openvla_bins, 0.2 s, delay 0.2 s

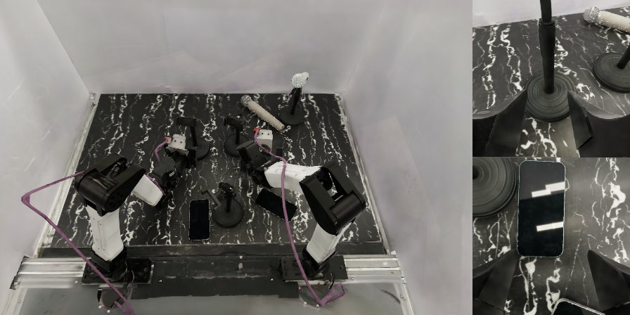R 94 26 1034, 17 -29 94, 99 9 -14, 91. L -178 -39 1026, 24 -78 57, 97 21 -11, 52. Camera 939, 2 -54 -84

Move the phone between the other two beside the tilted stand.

128 128 128 127 128 128 255 128 128 128 127 128 128 146
